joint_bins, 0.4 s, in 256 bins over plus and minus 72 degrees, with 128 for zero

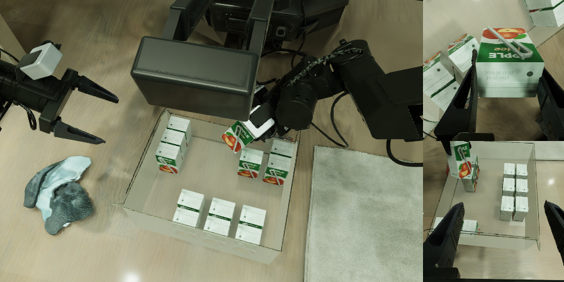R joints -10 69 -51 13 75 -106, 288 -204 321, -2 91 -41, 100 3 0, 80. L joints -54 106 -25 -71 25 19, 169 40 199, 9 -46 -88, -52 -78 35, 50. Camera 556 42 768, -50 -11 -86, -21 98 0

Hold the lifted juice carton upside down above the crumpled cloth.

143 128 137 100 114 148 201 150 119 119 139 63 169 89
